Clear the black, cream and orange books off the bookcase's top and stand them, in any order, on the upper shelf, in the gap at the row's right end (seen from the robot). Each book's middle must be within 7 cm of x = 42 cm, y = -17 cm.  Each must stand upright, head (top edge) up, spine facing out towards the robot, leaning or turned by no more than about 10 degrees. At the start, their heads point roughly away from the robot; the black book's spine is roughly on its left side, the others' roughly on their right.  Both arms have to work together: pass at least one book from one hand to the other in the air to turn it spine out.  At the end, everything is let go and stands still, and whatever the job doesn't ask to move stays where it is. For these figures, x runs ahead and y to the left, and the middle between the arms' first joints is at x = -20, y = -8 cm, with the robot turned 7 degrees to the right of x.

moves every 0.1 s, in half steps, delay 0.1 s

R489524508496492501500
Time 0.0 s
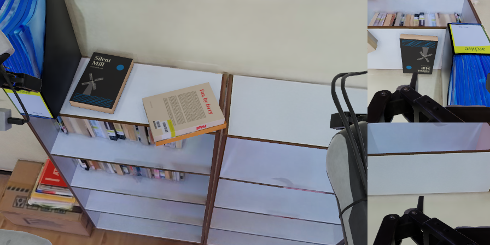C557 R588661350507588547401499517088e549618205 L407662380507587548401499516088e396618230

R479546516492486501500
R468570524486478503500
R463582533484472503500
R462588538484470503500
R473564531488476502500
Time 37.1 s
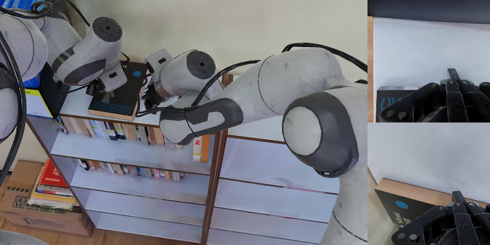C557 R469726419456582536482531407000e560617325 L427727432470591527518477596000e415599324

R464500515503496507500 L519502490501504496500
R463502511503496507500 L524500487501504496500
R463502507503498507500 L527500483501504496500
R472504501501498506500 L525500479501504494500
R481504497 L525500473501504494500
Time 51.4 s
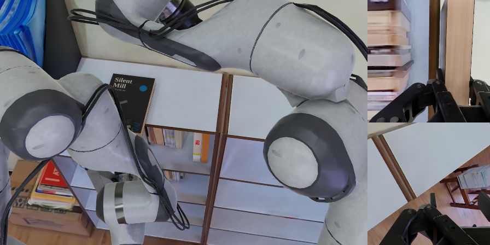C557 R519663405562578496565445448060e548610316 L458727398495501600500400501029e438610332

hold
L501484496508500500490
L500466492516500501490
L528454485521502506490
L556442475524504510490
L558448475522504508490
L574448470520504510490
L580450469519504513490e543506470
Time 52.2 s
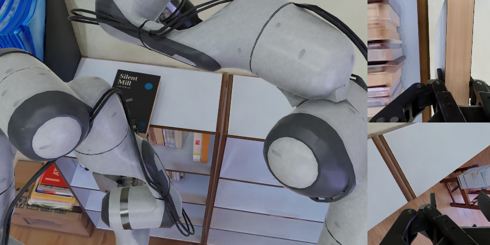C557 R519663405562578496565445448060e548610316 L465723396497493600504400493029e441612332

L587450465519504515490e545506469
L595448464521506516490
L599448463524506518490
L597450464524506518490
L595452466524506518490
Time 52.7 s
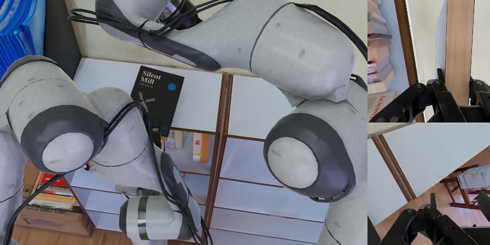C557 R519663405562578496565445448060e548610316 L482718391504485599515402484029e448614329

L596454468526506520490
L596454468526506520490
R502500502501504496500 L600456469528508519490
R504500501503506493500 L605458472530510519490
R507500503504508489500 L605458474532510520490
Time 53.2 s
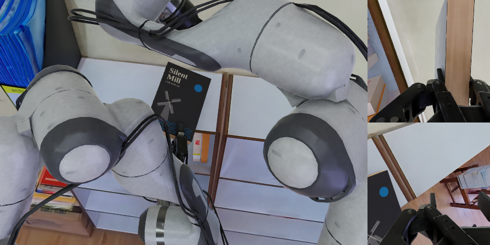C557 R519663405562578496565445448060e547610316 L499714386511475596526407473029e456619328

R507500503507510480500 L606460478534510520490
R508498500509514474500 L606462480536510520490
R504498501511516470500 L606464480536512518490
R486506488508518468500 L609466482538510517490e557546469
R469514477507520470500 L609468482537510515490e557548467
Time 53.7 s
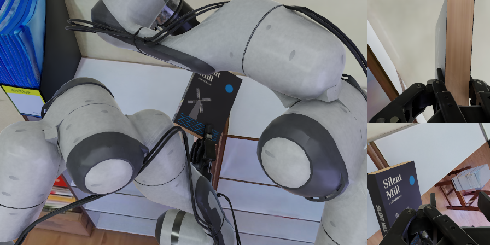C557 R520664404569572495557441443060e545611317 L516712385520464591535416459029e462625326

R463516476505520475500 L594468480535508512490
R467538478500516480500 L576470480530508509490
R476554482495514485500 L556472482525506505490
R485564486494512489500 L542474484521504504490
R493546493495510493500 L528472487516504501490
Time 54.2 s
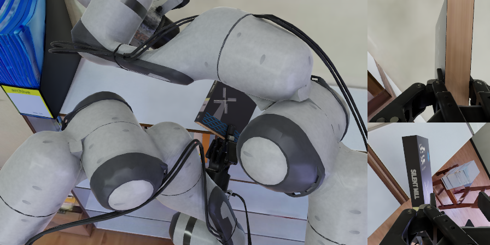C557 R515672399576564489546435440060e539617321 L530711384528454585540426447029e469632324

R502540498497510493500 L519472484514504499490
R506532499497508493500 L513470483512504498490
R508530499497508493500 L511470482512504498490
R508528499497508493500 L511470482512504498490
R506526499499506492500 L511470482512504498490
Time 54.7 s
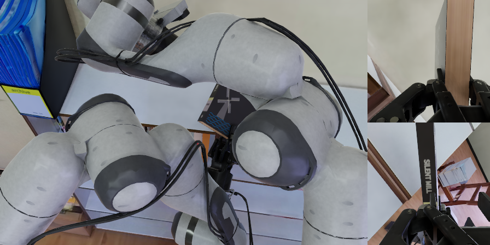C557 R516679399577562485544432441060e539620324 L531711385528453584541427445029e470633323

R506522499499506492500 L509476484508502499490
R502514498501506494500 L506484489
R504514499501506494500 L503492495
R504514499501506494500 L498494500
R504516501500504492500 L497496505
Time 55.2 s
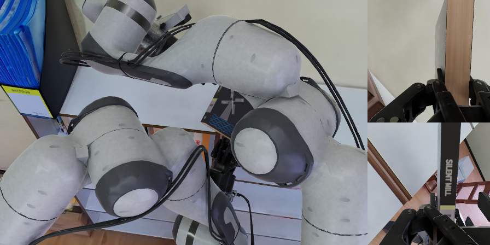C557 R517683399577561483542430442060e539622326 L533708382529449581539429441029e471633322

R504514501500504492500 L497498505
R502510500501504494500 L496498503
R500506500503504493500
R498502500503504493500
R498500500503504493500
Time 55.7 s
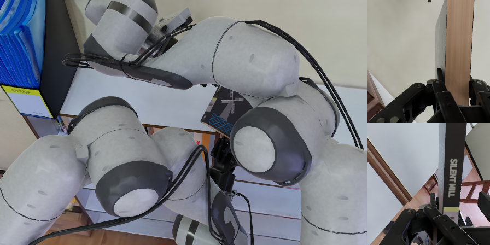C557 R518685399577560481542429443060e539623326 L533708382529449581539429441029e471633322

R498500500503504493500
R498498500503502495500
R498498500
R498496500
R500494502 L496502501
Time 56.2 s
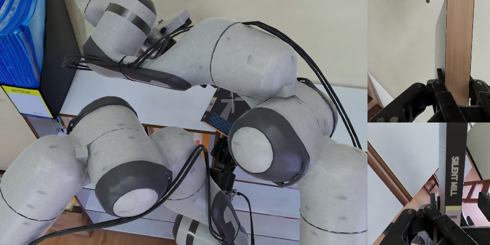C557 R518686399578559481540429442060e538623326 L533707382529449581539429441029e471633322

R501496504 L496502501
R501498504 L496502501
hold
hold
hold
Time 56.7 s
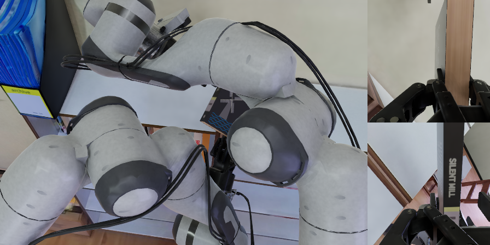C557 R518685399579559481539429441060e538623326 L532707382528449581540429442029e471633322

hold
hold
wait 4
R516510497
R531522492
R551536489
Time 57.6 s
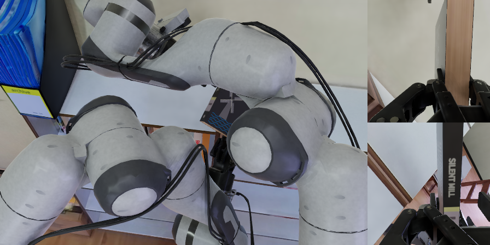C557 R518685399579559481539429441060e539623327 L532707382528450582540429442029e471633322

R564546484
R572548481
R571546475
R556534471
R539524468505500503500
